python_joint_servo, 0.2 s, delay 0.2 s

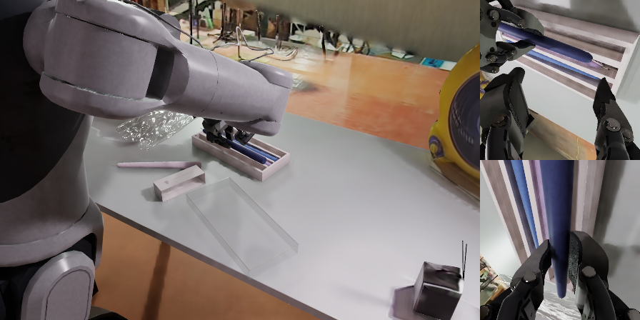R joints -19 -77 -3 -75 126 8 -68, 489 -24 60, 42 -4 -91, -90 11 -42, 17. L joints 14 -65 -5 -53 151 -6 62, 502 80 122, -6 -59 -81, 7 80 -59, 62. Camera -254 -623 665, 66 49 -57, 60 -80 0
right.servo_j([-0.327, -1.340, -0.060, -1.303, 2.199, 0.135, -1.190])
right.gripper.move(0.017)
left.servo_j([0.240, -1.139, -0.084, -0.921, 2.637, -0.112, 1.082])
left.gripper.move(0.062)

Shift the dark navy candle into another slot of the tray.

right.servo_j([-0.315, -1.358, -0.061, -1.284, 2.203, 0.148, -1.200])
right.gripper.move(0.000)
left.servo_j([0.240, -1.137, -0.083, -0.918, 2.638, -0.116, 1.082])
left.gripper.move(0.060)
